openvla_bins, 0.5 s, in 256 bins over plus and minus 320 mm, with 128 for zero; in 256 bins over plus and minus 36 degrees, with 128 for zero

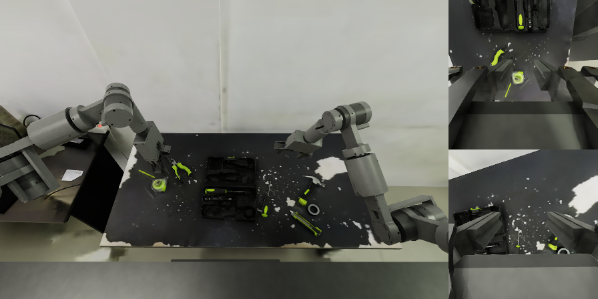R 267 17 889, -4 26 96, 97 22 -2, 73. L -217 67 808, 14 59 79, -7 80 -59, 36. Base. Camera 919, 0 -59 -81

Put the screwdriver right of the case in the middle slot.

100 203 135 84 149 138 252 128 128 128 128 128 128 129 128 128 128
